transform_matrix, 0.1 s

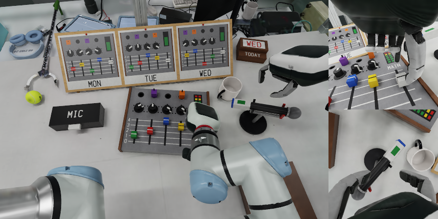R 447 -388 283, 0 0 -100, 97 26 0, 50, tips 29 99 208, 31 162 208, 11 102 144, -14 105 142, -31 108 141. L 394 -182 97, 0 0 -100, 98 -19 0, 64, tips -33 85 216, -36 162 216, -14 98 148, 10 103 143, 26 109 141. Camera 157 -4 779, 46 -5 -89, -12 -99 0
right matrix: -0.258 0.966 0.001 0.447 0.966 0.258 -0.001 -0.388 -0.001 0.001 -1.000 0.283; gripper: 0.050; thumb: 0.029 0.099 0.208; index: 0.031 0.162 0.208; middle: 0.011 0.102 0.144; ring: -0.014 0.105 0.142; little: -0.031 0.108 0.141
left matrix: 0.188 0.982 -0.004 0.394 0.982 -0.188 0.001 -0.182 0.000 -0.004 -1.000 0.097; gripper: 0.064; thumb: -0.033 0.085 0.216; index: -0.036 0.162 0.216; middle: -0.014 0.098 0.148; ring: 0.010 0.103 0.143; little: 0.026 0.109 0.141

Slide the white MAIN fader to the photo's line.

right matrix: -0.259 0.966 0.001 0.447 0.966 0.259 -0.001 -0.388 -0.001 0.001 -1.000 0.283; gripper: 0.057; thumb: 0.029 0.100 0.208; index: 0.031 0.161 0.208
left matrix: 0.187 0.982 -0.003 0.395 0.982 -0.187 0.000 -0.183 0.000 -0.003 -1.000 0.100; gripper: 0.071; thumb: -0.033 0.086 0.216
